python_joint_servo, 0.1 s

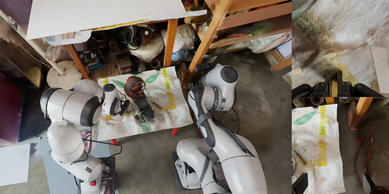R joints -4 -62 -6 -162 -2 126 -9, 347 -356 370, 44 0 -90, 1 -100 1, 88. L joints -34 13 12 -152 -9 165 106, 394 159 13, 1 1 -100, -86 51 0, 12. Camera -181 -21 1212, 50 -3 -87, -8 -100 -1
right.servo_j([-0.075, -1.088, -0.105, -2.830, -0.039, 2.192, -0.154])
right.gripper.move(0.088)
left.servo_j([-0.598, 0.224, 0.209, -2.656, -0.153, 2.878, 1.846])
left.gripper.move(0.012)

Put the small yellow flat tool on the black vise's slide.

left.servo_j([-0.632, 0.051, 0.268, -2.738, -0.026, 2.784, 1.753])
left.gripper.move(0.000)
